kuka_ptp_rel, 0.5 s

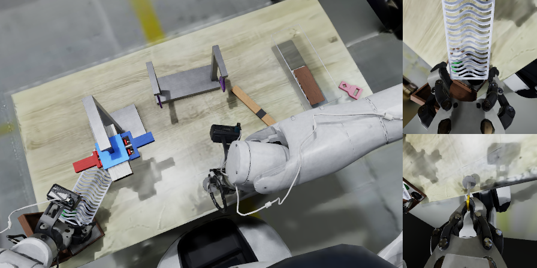R joints 20 -45 -31 -129 112 51 -28, 274 -93 143, 7 21 -98, -40 -89 -22, 6. L joints 83 -19 -61 -116 40 -11 -44, 353 292 74, 37 -27 -89, -73 -67 -10, 90. Camera 219 -15 908, 24 -11 -96, -40 -91 0

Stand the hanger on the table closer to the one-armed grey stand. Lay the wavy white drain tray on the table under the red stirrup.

R: PTP_REL {A1 3.72, A2 -18.37, A3 -0.57, A4 8.09, A5 23.20, A6 -9.20, A7 -10.99}
R: GRIP(0.0)
L: PTP_REL {A1 -2.80, A2 -1.22, A3 2.43, A4 2.27, A5 5.53, A6 -12.66, A7 3.83}
L: GRIP(48.8)
